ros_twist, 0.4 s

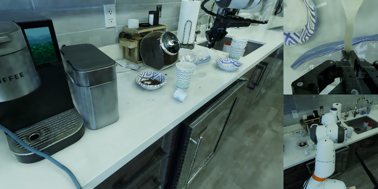R 724 -206 136, 22 0 -98, 11 99 2, 10. Camera 91 566 404, 74 -40 -55, -46 -89 2

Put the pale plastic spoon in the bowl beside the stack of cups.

twist: {linear: {x: 0.013, y: -0.144, z: -0.037}, angular: {x: -0.07, y: -0.14, z: 0.28}}
gripper: {position: 0.000}
